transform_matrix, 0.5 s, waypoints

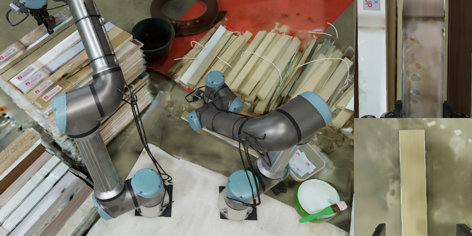R 386 -71 71, 1 1 -100, 85 -52 1, 88. L 507 595 521, 7 10 -99, 60 79 12, 51. Camera -472 22 1418, 54 4 -84, 4 -100 -2
right matrix: 0.522 0.853 0.010 0.386 0.853 -0.522 0.006 -0.071 0.011 0.005 -1.000 0.071; gripper: 0.088
left matrix: -0.799 0.596 0.073 0.507 0.601 0.793 0.101 0.595 0.002 0.124 -0.992 0.521; gripper: 0.051

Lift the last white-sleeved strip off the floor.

right matrix: 0.497 0.868 -0.006 0.381 0.868 -0.497 0.000 -0.067 -0.003 -0.005 -1.000 0.063
left matrix: -0.800 0.595 0.074 0.506 0.600 0.794 0.102 0.594 0.002 0.126 -0.992 0.521; gripper: 0.012
